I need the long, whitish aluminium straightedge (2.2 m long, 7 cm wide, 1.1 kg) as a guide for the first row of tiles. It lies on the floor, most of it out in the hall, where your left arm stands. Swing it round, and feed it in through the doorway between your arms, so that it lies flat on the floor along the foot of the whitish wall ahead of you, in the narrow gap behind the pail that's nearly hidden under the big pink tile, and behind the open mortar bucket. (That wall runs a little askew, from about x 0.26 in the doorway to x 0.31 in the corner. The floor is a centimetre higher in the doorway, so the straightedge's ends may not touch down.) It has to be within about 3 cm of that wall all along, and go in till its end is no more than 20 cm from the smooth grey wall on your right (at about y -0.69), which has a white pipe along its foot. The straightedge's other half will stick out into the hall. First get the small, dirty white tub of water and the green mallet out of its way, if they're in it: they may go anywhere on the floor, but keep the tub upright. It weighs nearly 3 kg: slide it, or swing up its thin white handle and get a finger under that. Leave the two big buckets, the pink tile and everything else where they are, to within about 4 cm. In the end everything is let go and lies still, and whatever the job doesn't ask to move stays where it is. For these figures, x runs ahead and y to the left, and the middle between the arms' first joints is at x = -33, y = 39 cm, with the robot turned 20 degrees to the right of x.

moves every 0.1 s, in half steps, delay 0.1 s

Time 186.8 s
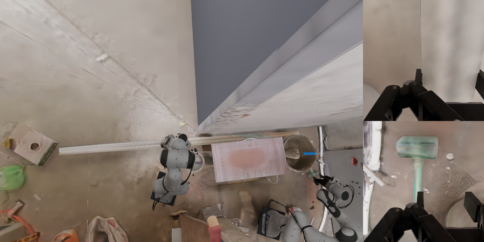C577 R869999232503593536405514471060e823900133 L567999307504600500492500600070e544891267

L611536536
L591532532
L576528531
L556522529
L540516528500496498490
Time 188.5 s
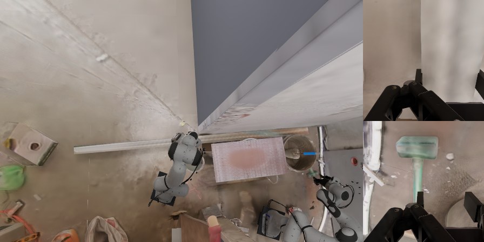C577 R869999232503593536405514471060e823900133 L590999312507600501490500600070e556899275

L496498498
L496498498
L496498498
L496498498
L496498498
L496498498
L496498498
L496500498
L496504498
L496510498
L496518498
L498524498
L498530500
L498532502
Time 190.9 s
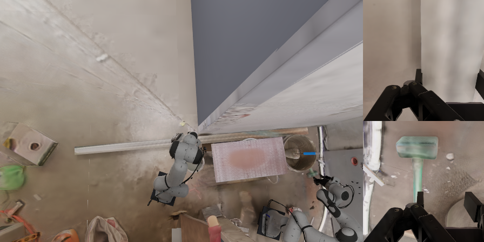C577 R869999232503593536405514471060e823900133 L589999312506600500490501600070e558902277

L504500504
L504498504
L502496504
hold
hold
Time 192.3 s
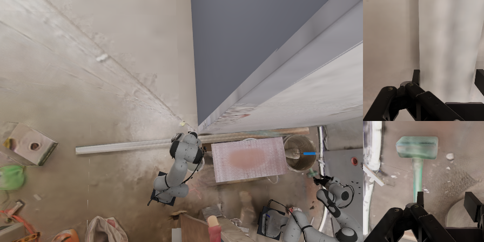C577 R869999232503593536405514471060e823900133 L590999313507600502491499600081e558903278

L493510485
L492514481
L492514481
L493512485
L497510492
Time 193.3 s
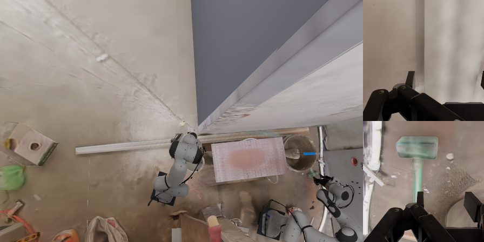C577 R869999232503593536405514471060e823900133 L589999311507600500490501600089e556902277

L490444505
L479410506
L449384513
L418368515
L384374518504504504500
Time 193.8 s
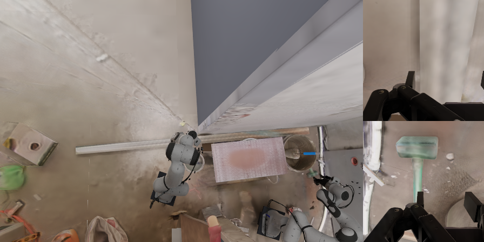C577 R869999232503593536405514471060e823900133 L587999315509600499490502599089e549896272

L362384520
L364402516
L377414511
L411434504
L440450499
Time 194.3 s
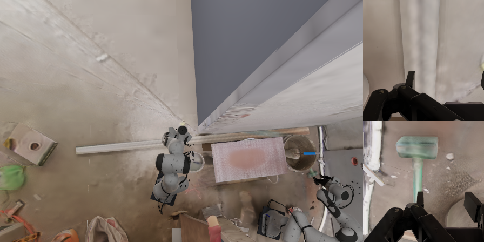C577 R869999232503593536405514471060e823900133 L565999320508600500490501600089e536885259

L470466493
L491478491
L499484490
L501486492
L499488494
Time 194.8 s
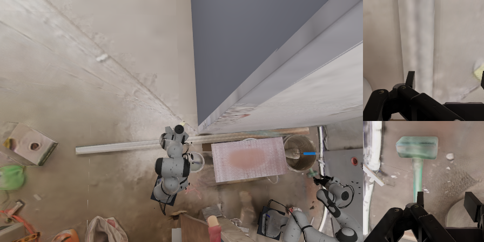C577 R869999232503593536405514471060e823900133 L559999321507600500491501600089e535883254

L499486494
L497488494
L498490496
L500494498
hold
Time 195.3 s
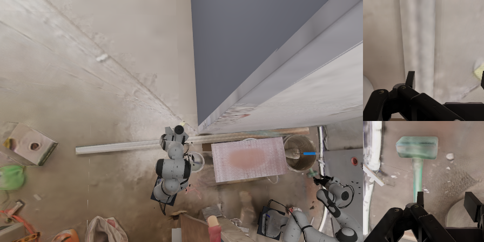C577 R869999232503593536405514471060e823900133 L559999320507600501491500600089e536882252

hold
L504502500
L504502500
L504502500
hold
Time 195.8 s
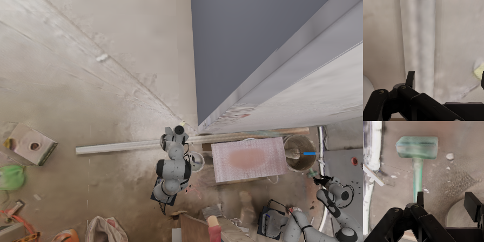C577 R869999232503593536405514471060e823900133 L559999320507600501491500600089e537881251

hold
hold
hold
hold
hold
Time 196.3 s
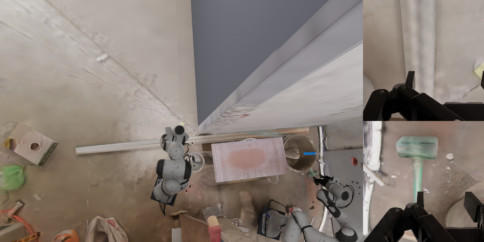C577 R869999232503593536405514471060e823900133 L559999320507600501491500600089e537881251

hold
hold
hold
hold
hold
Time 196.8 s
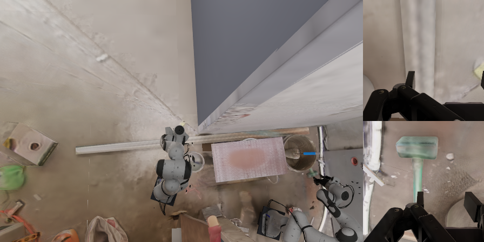C577 R869999232503593536405514471060e823900133 L559999320507600501491500600089e537881251

hold
hold
hold
hold
hold
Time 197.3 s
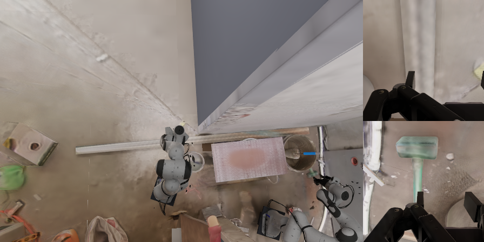C577 R869999232503593536405514471060e823900133 L559999320507600501491500600089e537881251

done
